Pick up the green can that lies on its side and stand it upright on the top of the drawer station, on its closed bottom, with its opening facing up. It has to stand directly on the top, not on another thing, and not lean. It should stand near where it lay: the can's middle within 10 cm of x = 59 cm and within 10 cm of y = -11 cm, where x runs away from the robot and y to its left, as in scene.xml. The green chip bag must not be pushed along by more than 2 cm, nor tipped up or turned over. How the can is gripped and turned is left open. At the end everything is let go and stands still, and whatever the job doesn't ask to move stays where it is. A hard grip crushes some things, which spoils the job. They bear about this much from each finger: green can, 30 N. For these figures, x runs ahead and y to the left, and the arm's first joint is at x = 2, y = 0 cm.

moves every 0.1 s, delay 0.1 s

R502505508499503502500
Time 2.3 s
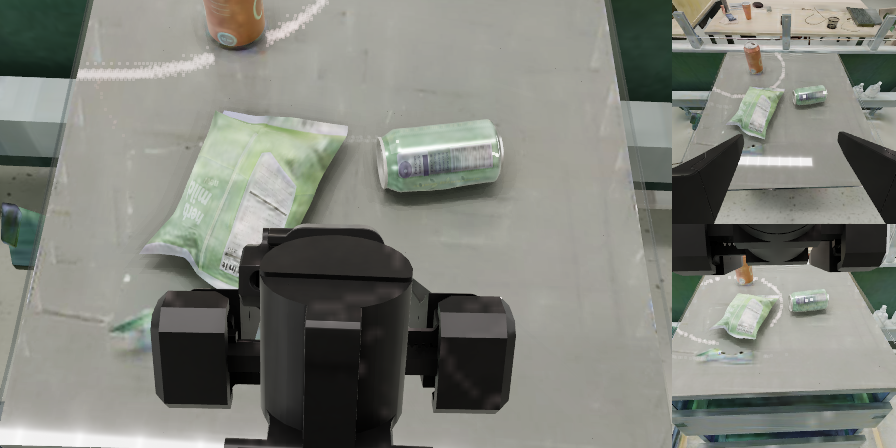C561 R500617304503562579600499498086

R504510516499506504500
R508523537498514511500
R513535554498521516500
R515541562498527519500
R516541561499529519500
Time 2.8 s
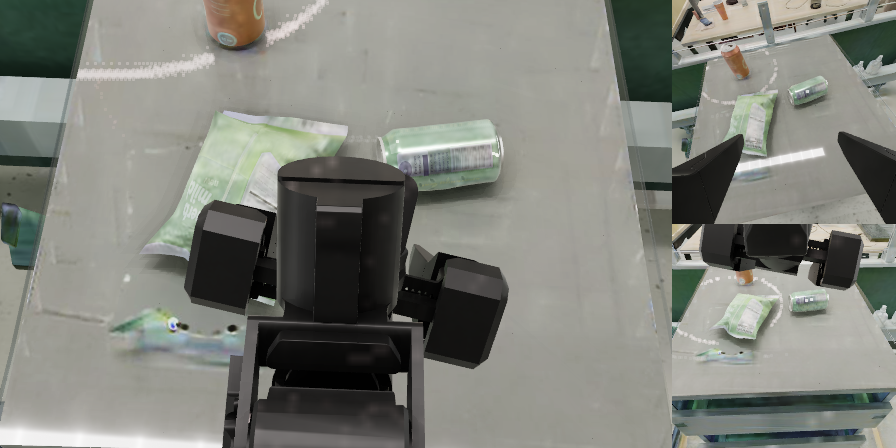C561 R504628320509566575596514475086

R517539557500530519500
R516537553500530519500
R516534547502530518500
R516532542503530516500
R514529534504529515500
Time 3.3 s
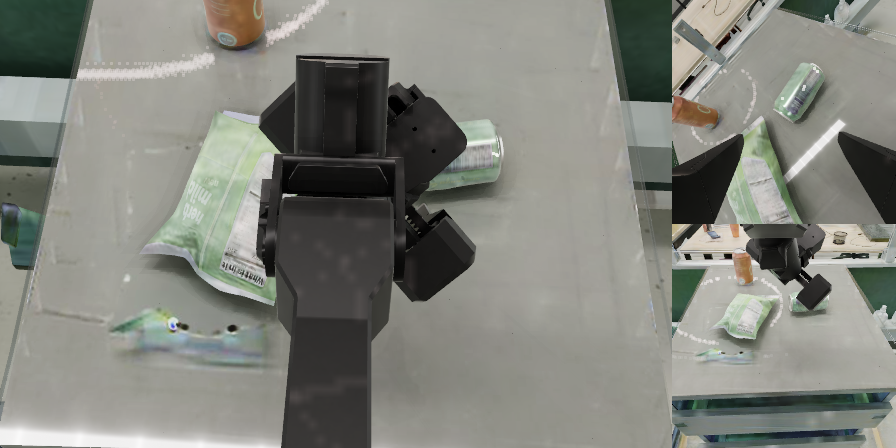C561 R512649346525572565562539432086

R513525529504528514500
R511519520504524511500
R509514515504519508500
R505508509503512505500
R503504505502507503500
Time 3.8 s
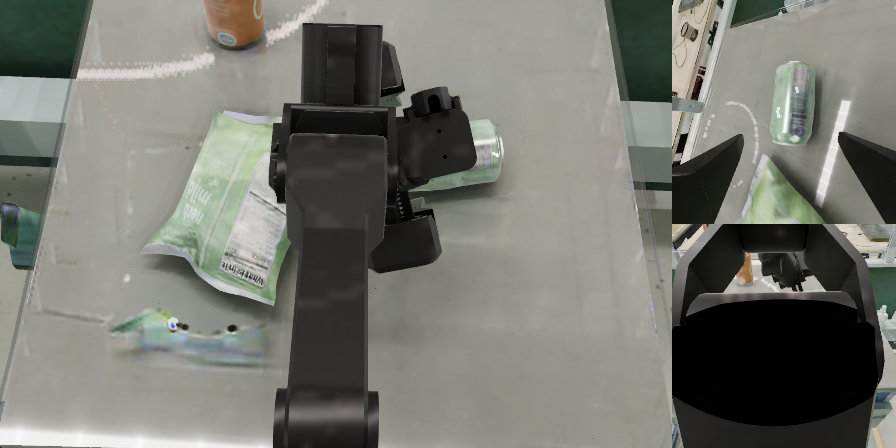C561 R518661357537575555521551417086

R502501501
hold
hold
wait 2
R506506505500502501500
R510514510500504502500
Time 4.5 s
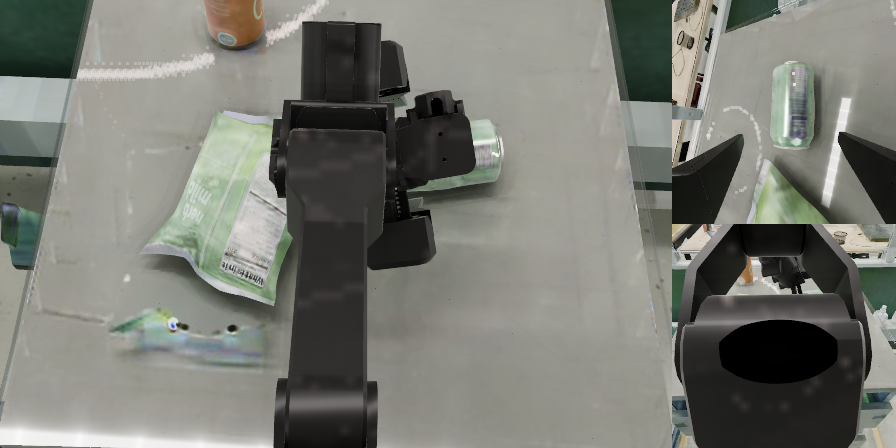C561 R518662358538575555517552417086

R514522517500504502500
R516527520500503501500
R515526519
R513522517500501500500
R508515513
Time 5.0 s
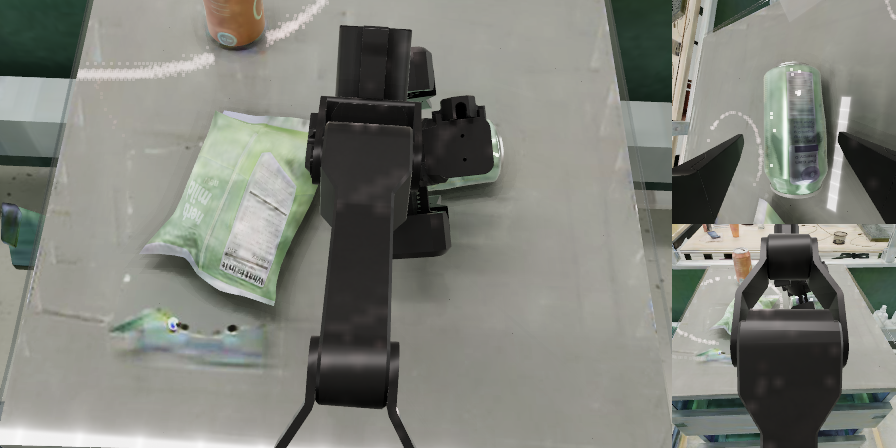C561 R526674366540576552511552416086

R506510510
R504506506
R502504504
R501505500500500500495
R500506498500500500495
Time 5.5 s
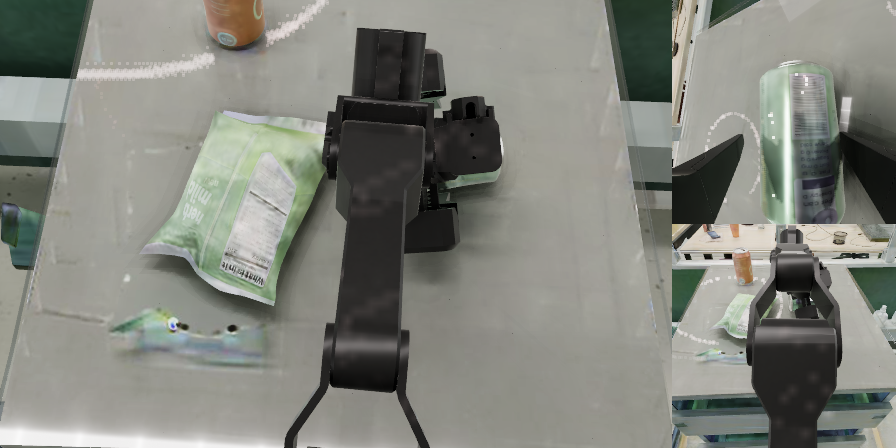C561 R528679369540576552511552415085

R500504498500500501492
R499501500500500500492
R499501500500500500495
R500499500500500500492
R499499500500500500492
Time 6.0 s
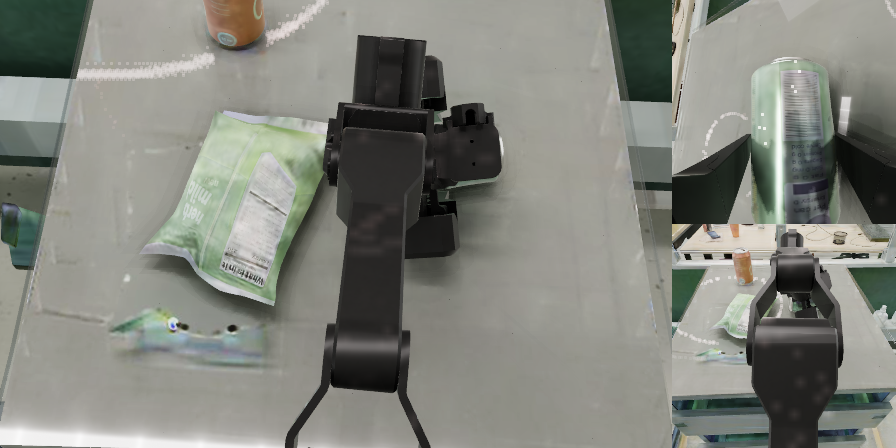C561 R528680368540576552511552415068

R499499500500499500493
R500500500500500500495
R500499500500500500495
hold
R500501500500500500506
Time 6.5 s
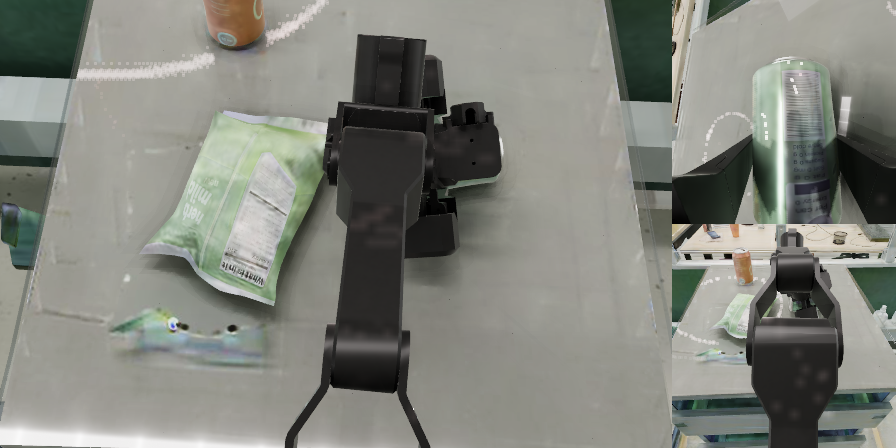C561 R528680368539576552511552415063

hold
R500492497
R499482494501501501500
R498472492508507510500
R498467491515513519500
R498471494521518530500
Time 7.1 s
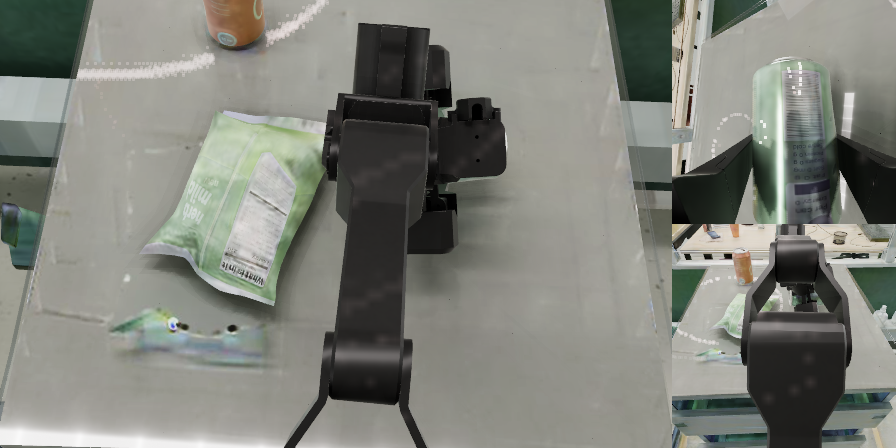C561 R528672366537576554501558418063

R497475497524521535500
R499485499523522539500
R499490501522521540500
R498496503520519541500
R499500503519518541500
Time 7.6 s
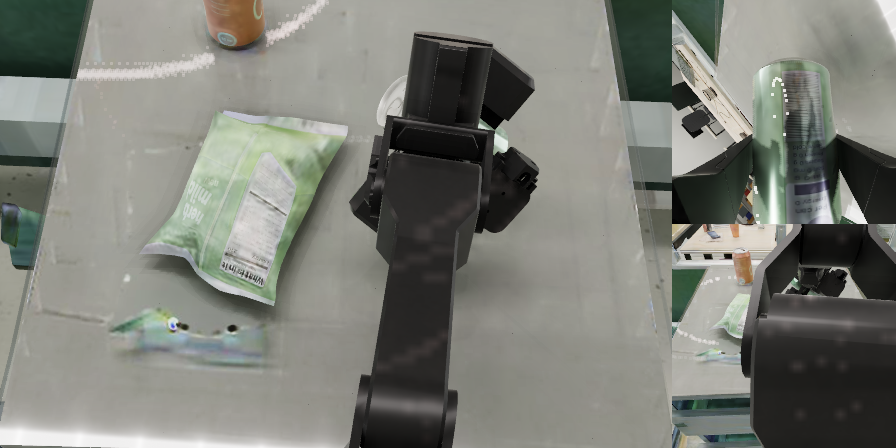C561 R527663365516568572435562456063

R498507504517515542500
R499511504516513542500
R498515504512510537500
R499518503509508532500
R499516502505504519500
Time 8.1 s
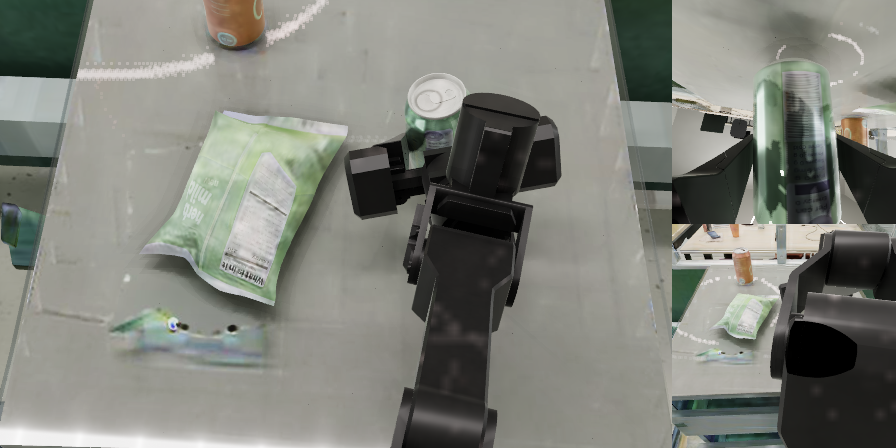C561 R526668367496551586401511489063

R500513501503502509500
R500508500
R500506500
R500502500
hold
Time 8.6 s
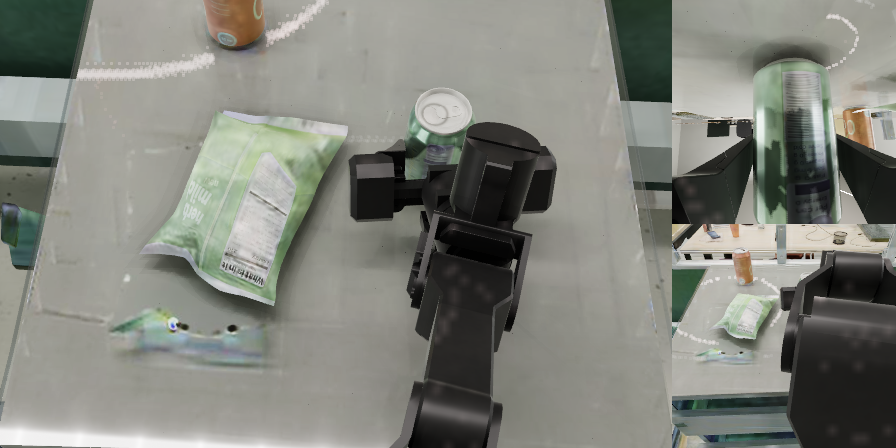C561 R526672367493547588400499493063

hold
hold
R501502499
hold
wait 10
R500500500500500500523
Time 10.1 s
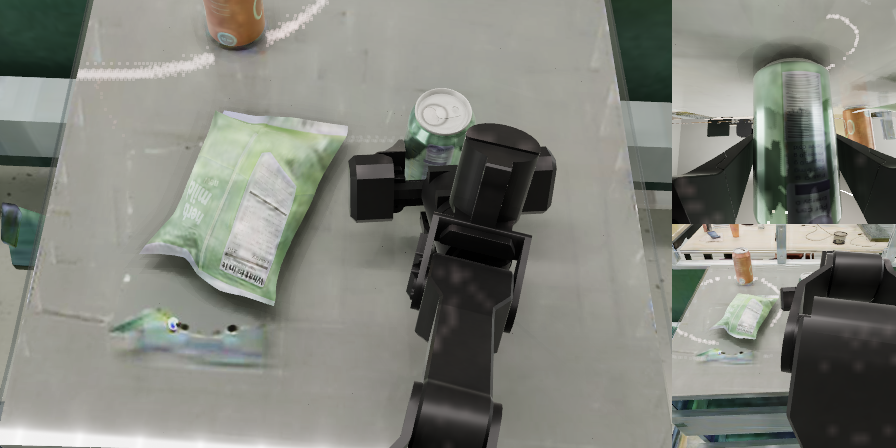C561 R526672367493546588400499493063

R500498499500500500523
R501498499500500500514
R500496499
R500493496
R500492492
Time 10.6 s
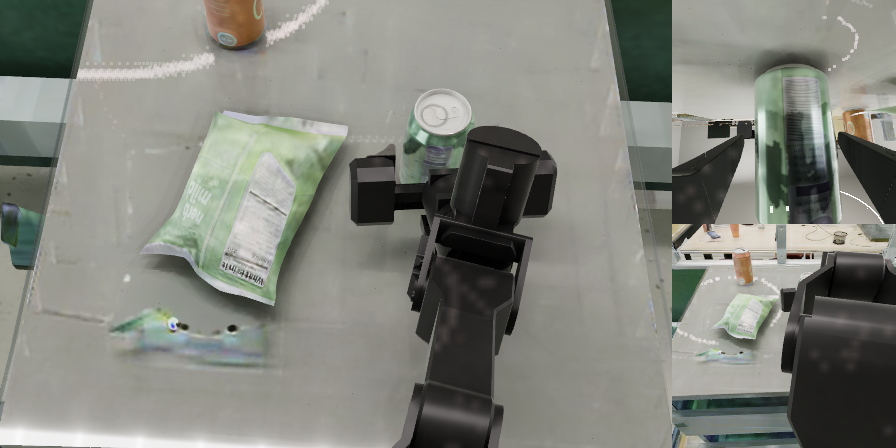C561 R526673366493548588400498493086

R501482480
R503474469
R503467466
R502465467
R501470476
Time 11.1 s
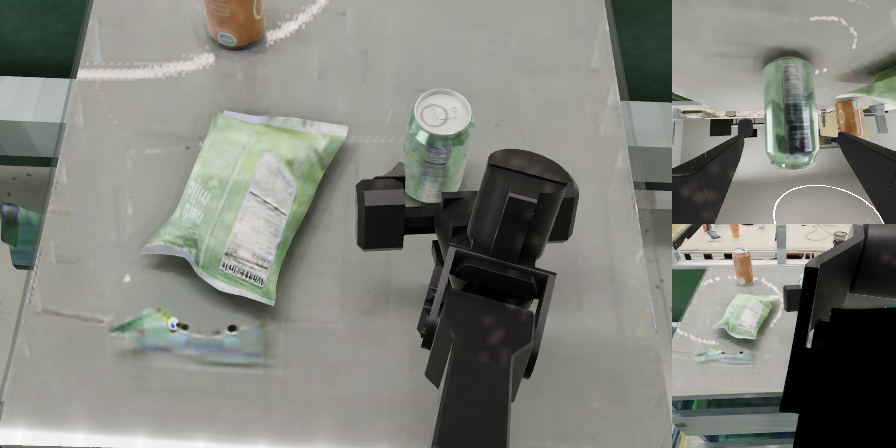C561 R527662354493547588400498493086

R500476485
R499487494
R500494498
R500498500
R500497501
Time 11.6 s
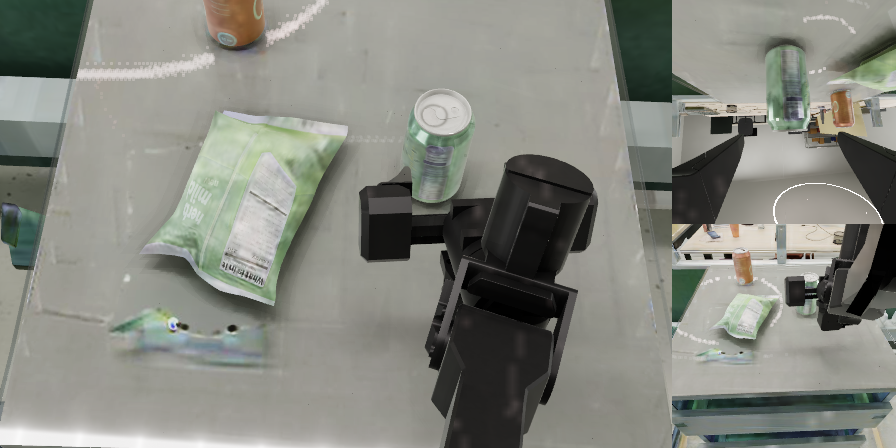C561 R527655348493547588400498493086

R499497501
R500497501
R500498500
hold
hold
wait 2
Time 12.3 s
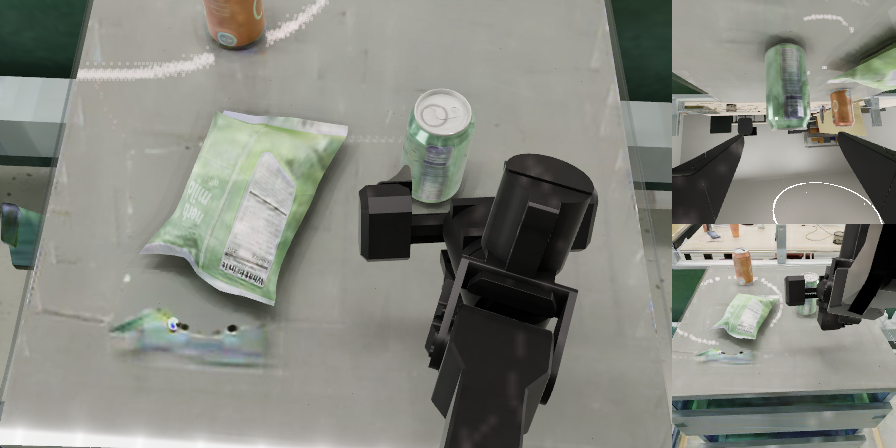C561 R527655348493547588400498493086

hold
hold
hold
hold
hold
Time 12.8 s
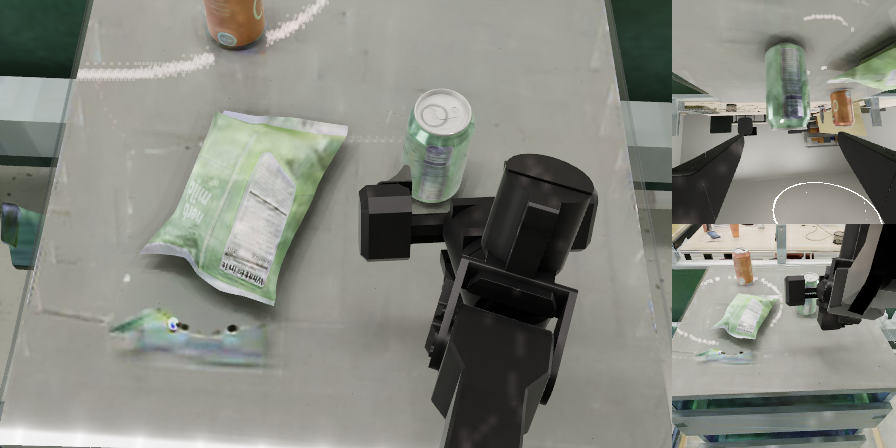C561 R527655348493547588400498493086

hold
hold
hold
hold
hold
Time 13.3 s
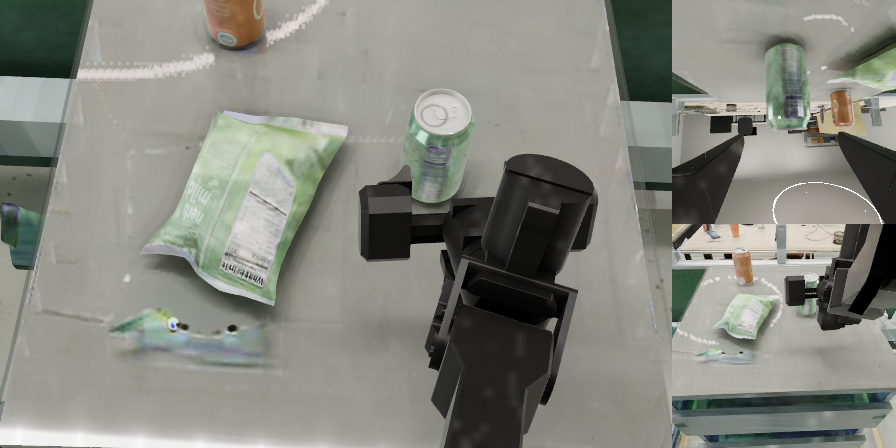C561 R527655348493547588400498493086

done
